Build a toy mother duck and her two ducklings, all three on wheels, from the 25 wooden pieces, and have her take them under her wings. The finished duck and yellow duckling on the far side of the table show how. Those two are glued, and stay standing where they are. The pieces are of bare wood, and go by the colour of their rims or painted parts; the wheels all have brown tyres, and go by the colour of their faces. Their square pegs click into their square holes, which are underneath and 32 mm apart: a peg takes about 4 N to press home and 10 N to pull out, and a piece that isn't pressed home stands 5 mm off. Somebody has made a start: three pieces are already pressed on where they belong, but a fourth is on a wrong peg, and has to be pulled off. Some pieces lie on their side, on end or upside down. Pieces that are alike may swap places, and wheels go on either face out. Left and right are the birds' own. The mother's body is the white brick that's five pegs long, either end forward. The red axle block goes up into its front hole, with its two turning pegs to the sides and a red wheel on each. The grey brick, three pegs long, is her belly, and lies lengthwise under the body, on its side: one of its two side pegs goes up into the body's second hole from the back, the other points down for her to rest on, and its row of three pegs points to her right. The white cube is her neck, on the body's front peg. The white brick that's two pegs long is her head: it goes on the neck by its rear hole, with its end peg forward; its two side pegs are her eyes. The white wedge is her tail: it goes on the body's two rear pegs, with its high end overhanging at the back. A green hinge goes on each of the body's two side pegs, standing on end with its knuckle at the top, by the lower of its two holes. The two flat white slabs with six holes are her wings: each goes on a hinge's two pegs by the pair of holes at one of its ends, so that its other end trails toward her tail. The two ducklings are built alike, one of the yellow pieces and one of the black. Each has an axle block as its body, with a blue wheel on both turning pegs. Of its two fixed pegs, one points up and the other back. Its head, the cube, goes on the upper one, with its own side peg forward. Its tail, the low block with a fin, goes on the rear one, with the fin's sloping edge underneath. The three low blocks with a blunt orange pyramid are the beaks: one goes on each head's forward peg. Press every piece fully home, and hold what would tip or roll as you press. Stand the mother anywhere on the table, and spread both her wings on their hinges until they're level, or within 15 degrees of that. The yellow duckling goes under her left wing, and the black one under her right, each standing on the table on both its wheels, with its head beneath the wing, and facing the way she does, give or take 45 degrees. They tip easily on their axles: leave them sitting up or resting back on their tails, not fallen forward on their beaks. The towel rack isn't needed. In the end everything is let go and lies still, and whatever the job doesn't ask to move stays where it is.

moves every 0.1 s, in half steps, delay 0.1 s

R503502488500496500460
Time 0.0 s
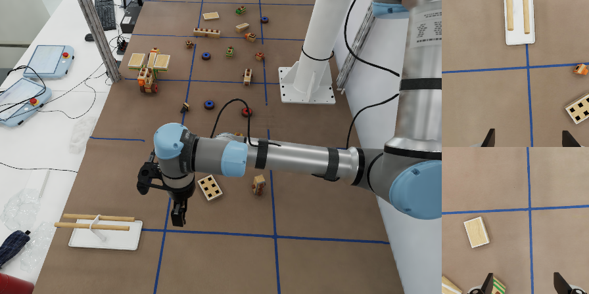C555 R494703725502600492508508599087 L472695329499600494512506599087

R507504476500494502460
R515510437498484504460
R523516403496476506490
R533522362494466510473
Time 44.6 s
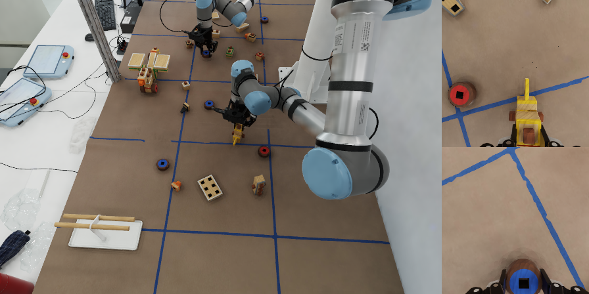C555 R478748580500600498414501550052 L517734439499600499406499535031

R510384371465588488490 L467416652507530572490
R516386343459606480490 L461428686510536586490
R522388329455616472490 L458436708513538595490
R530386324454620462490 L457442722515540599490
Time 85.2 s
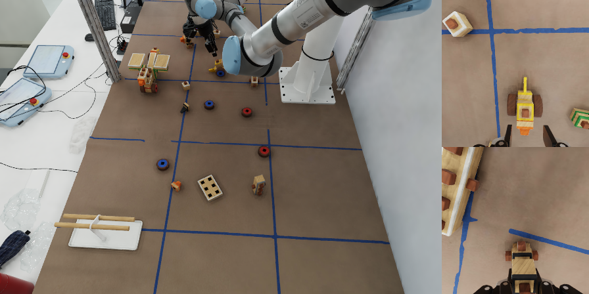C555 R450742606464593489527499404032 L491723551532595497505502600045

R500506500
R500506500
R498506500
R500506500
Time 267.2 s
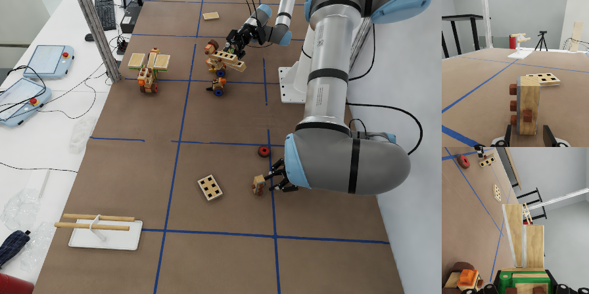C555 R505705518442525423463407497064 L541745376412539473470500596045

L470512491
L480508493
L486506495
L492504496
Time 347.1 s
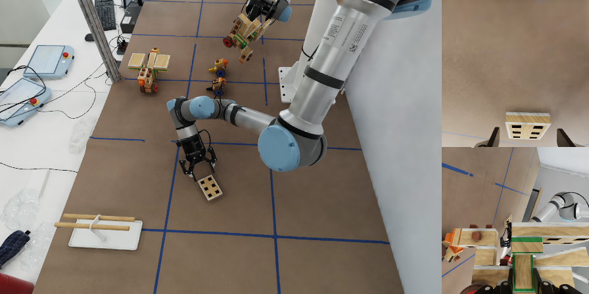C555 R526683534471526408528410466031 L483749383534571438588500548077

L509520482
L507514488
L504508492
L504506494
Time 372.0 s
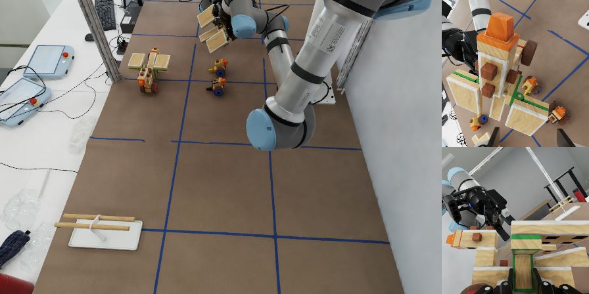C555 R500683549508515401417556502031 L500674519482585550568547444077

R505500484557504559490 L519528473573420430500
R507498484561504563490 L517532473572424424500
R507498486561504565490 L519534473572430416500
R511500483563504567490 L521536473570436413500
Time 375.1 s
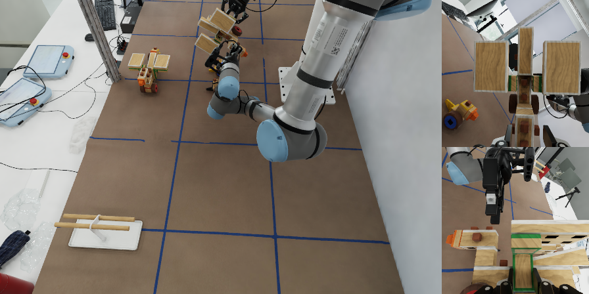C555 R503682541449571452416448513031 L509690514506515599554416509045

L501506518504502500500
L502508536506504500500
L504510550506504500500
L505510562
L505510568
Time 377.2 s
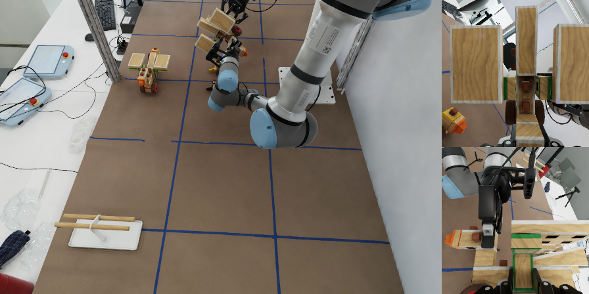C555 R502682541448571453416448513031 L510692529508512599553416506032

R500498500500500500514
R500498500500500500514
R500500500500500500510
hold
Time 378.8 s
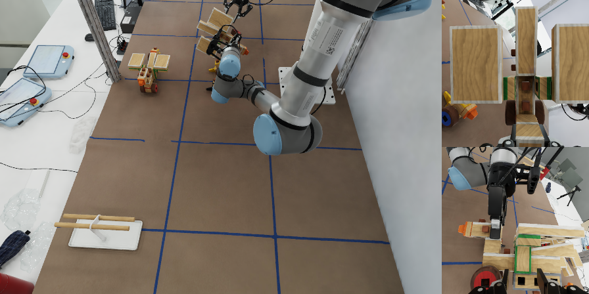C555 R507682553455572447411457516045 L511693531506538592544416532032

R472652618464502456500 L504498498412484468490
R468660620464502454500 L506498496410484466490
R468662620464502454500 L506496496410484466490
R468662620466502454500 L508494496410484466490
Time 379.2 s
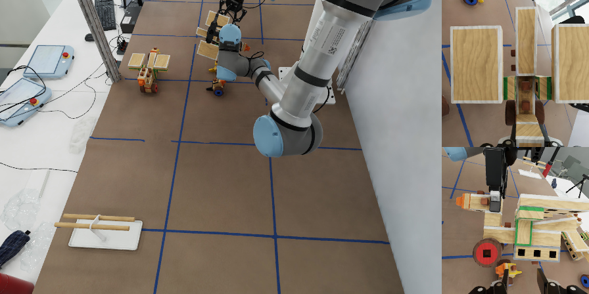C555 R504697564466571438406474522045 L511694532507565575532427560032

R471646608468502460500 L508494496410484466490
R473630595472500463500 L508494496410484466490
R480598573479500473500 L508496496410484466490
R485574557485500479500 L508498496410484466490
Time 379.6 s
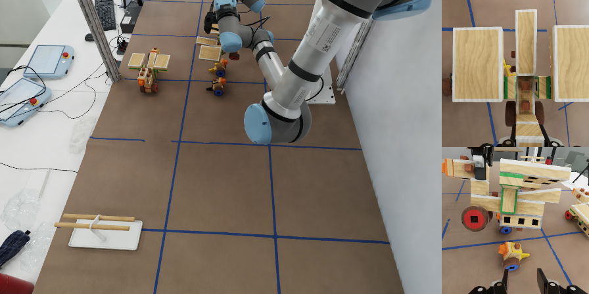C555 R500717578479566428403496525045 L511695532514589543517455588032

R492546536489500487500 L510512496412484468490
R495528522494500492500 L508526496412484468490
R497514512 L508536498433488475490
R498508508 L510546500453492482490
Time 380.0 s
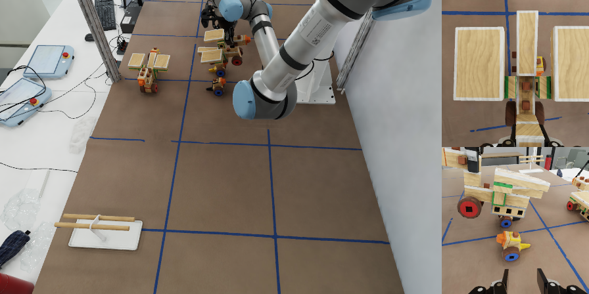C555 R499722582482564425403502525045 L512696531524596514508484598032

R498504504 L508540500471494489490
R498502504 L504534500486498495490
R500502502 L502522500492498498490
L502514500
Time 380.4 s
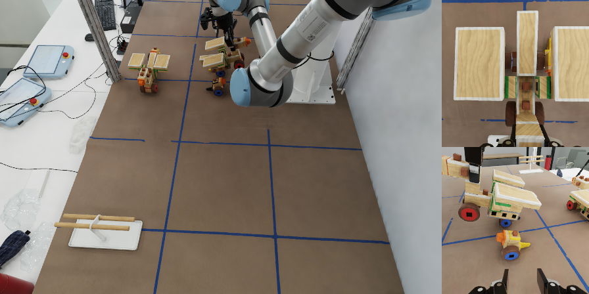C555 R499723583483563425403503524045 L513701531529596499505499600032

L502506500
hold
hold
hold
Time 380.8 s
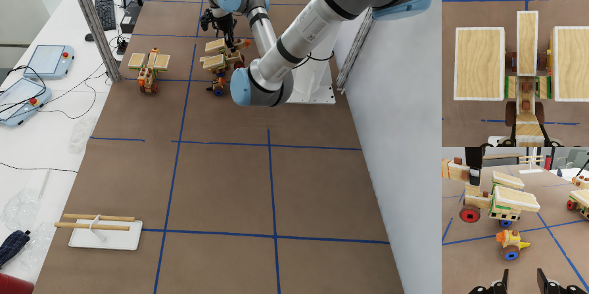C555 R499723583483563425403503525045 L513703531529596498505500600032

hold
L500504502502502504490
L502510502504504506490
L502514502504504510490
L504518500507506512490
L502524498504504510490
L502528498504504508490
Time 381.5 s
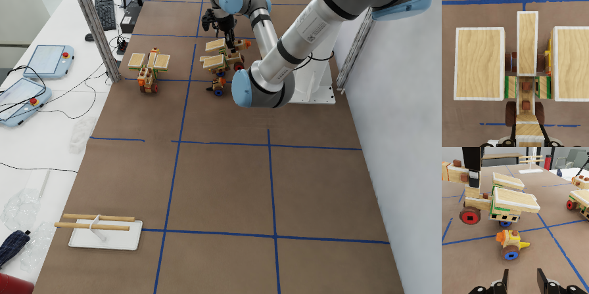C555 R499723583482563425403503525045 L513704532526597499506499600032

L500536498
L500542498
L500548498
L500552498
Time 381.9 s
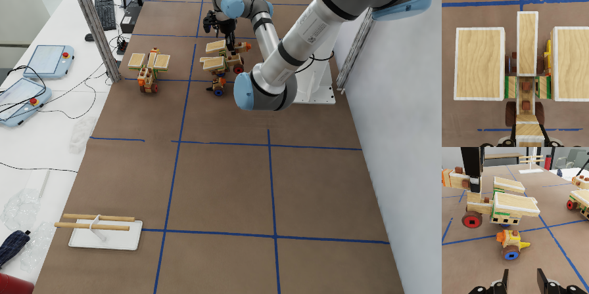C555 R499723583483563425403503525045 L513707532523597500508498600032

L500552498
L500550498
L500546498
L500542496
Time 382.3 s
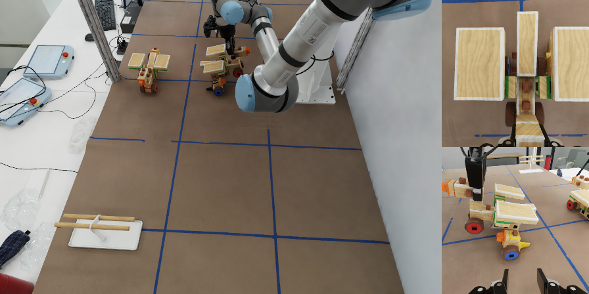C555 R499723583483563425403503525045 L513713532523597501508498600032

L500536496
L502532496498500502490
L506530496500498506490
L510530498500498510490
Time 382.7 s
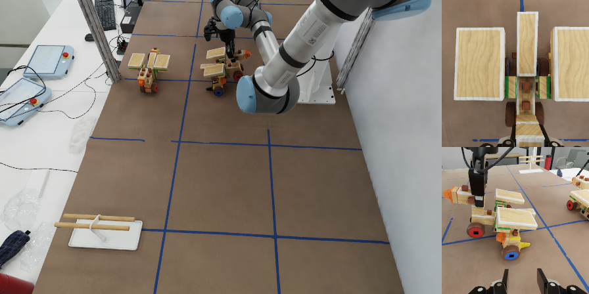C555 R499723583483563425403503525045 L513717532523597500508498600032

L518528497501498516490
L524526497501500522490
L530526497501500528490
L534526496502500532490
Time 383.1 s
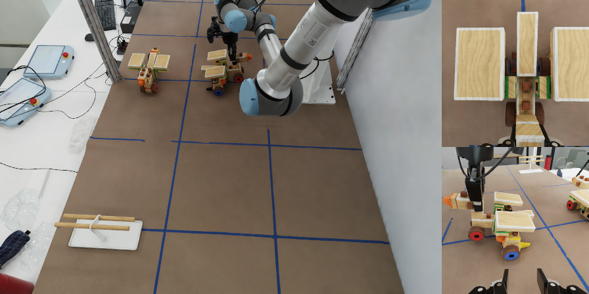C555 R499723583483563425403503525045 L516721532516599500507498600032

L532524496504500534490
L532524496504500532490
L526520495503500528490
L522518497501500522490
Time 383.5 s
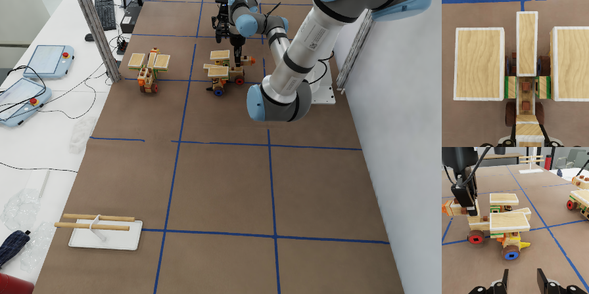C555 R499723583483563425403503525045 L520724531502600502507498600032

L514514497501500516490
L510510498501500512490
L506506498500500508490
L504504498
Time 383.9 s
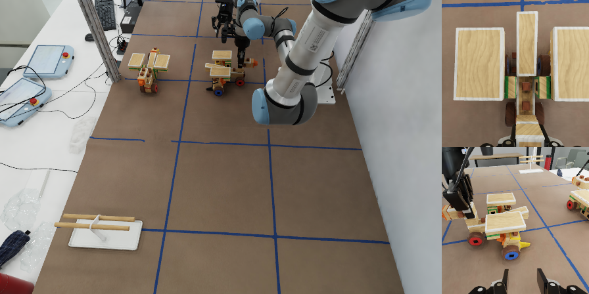C555 R499723583483563425403503525045 L521726531496600502507499600032

L502502498
hold
hold
hold
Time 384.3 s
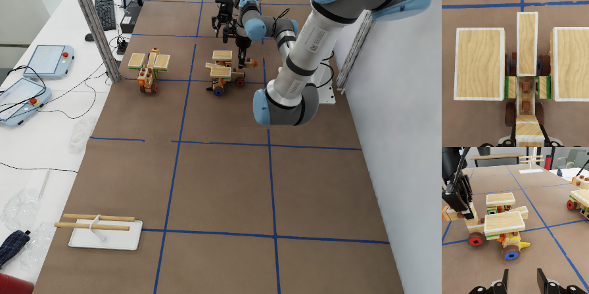C555 R499723583483563425403503525045 L522726531494600502507499600032

hold
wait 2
L498500500500500500514
L500500500500500500513
L500498500500500500513
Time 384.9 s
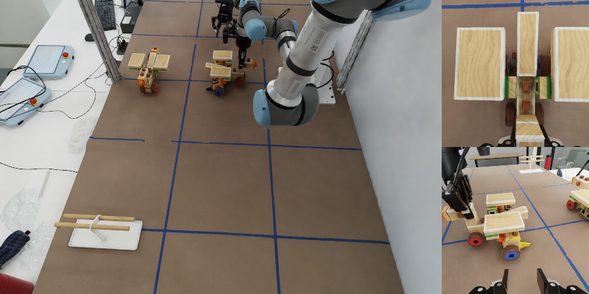C555 R499723583483563425403503525045 L522726531494600502508499600032

L500498500500500500513
L500494500500500500509
L500490498
L500472498
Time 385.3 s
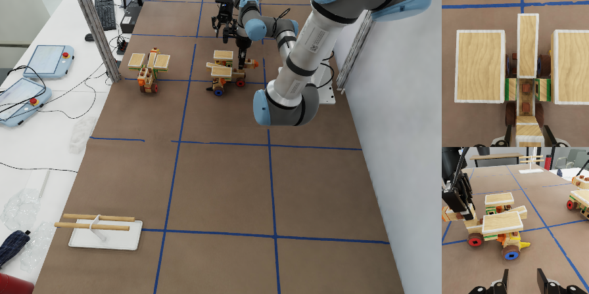C555 R499723583483563425403503525045 L522726531494600502508498600045

L500454498
L489434485502498500500
L479418471502494502500
L453426436504488506500
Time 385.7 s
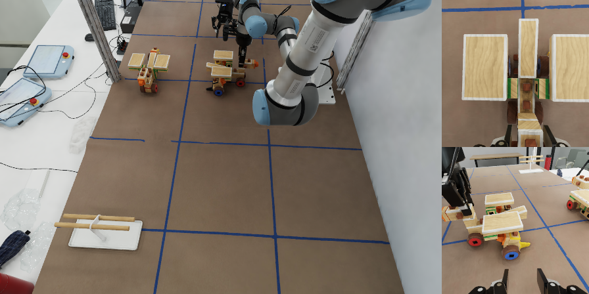C555 R499723583483563425403503525045 L521720530494600502507498600045

L431440405506482510500
L423464368511470515500
L422482344513462521500
L474500343517452525500
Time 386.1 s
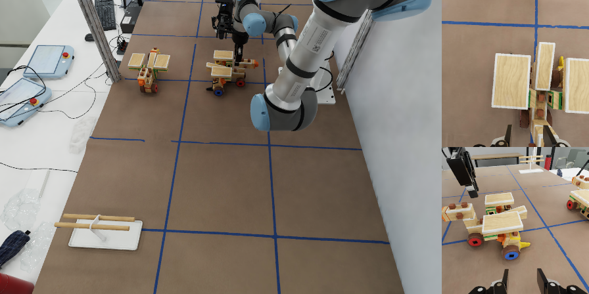C555 R499723583483563425403503525045 L514713518489599505499495600045

L527514349520444531500
L589520386519446529500
L636524421519450527500
L646520457517460521500
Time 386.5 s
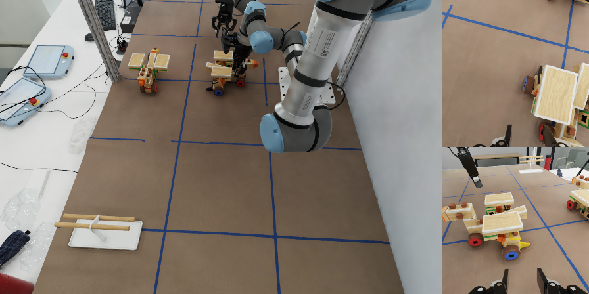C555 R499723583483563425403503525045 L516715503478597508480488597045

L643516481513468517500
L616510494511478512500
L590508500506486510500
L558504501504492506500
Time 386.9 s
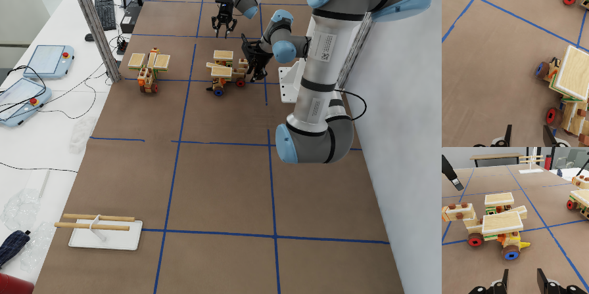C555 R499723583483563425403503525045 L532717499469595510468480592045

L534504500502496504500
L518502501
L510502500
L506500500
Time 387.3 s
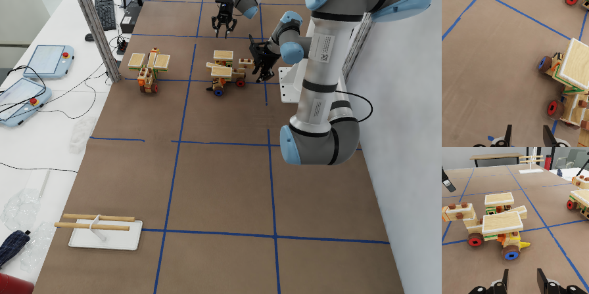C555 R499723583483563425403503525045 L538718499467594510466478591045

hold
hold
hold
hold
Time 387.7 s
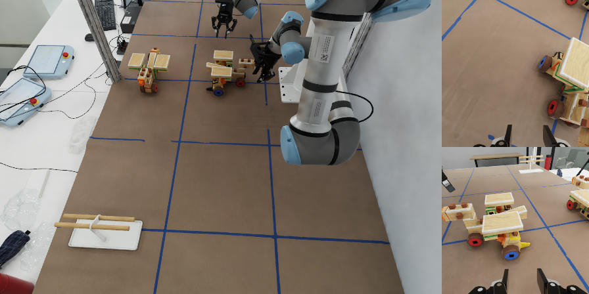C555 R499723583483563425403503525045 L538718499467594510466478591045

hold
hold
hold
hold
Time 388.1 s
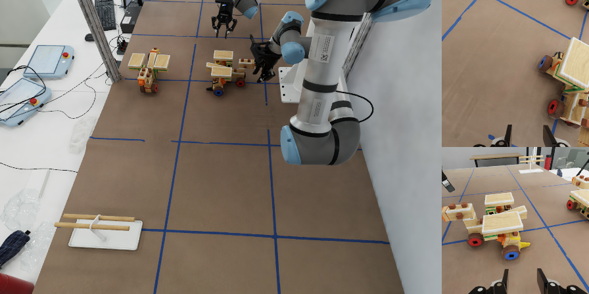C555 R499723583483563425403503525045 L538718499467594510466478591045

hold
hold
hold
hold
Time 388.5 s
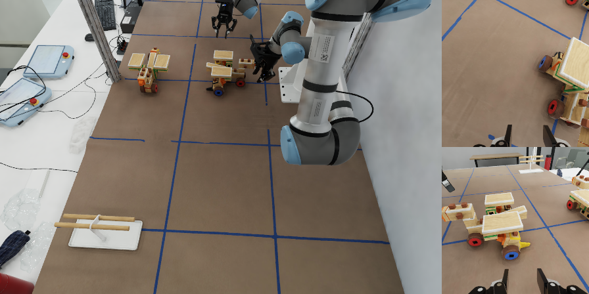C555 R499723583483563425403503525045 L538718499467594510466478591045

hold
hold
hold
hold
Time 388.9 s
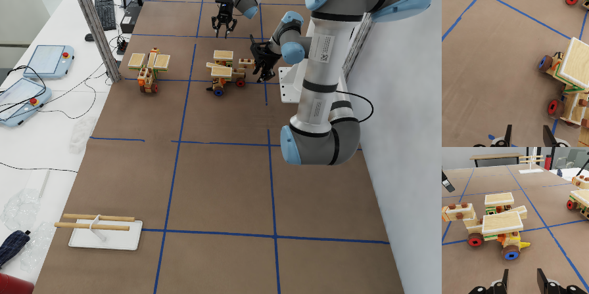C555 R499723583483563425403503525045 L538718499467594510466478591045

done
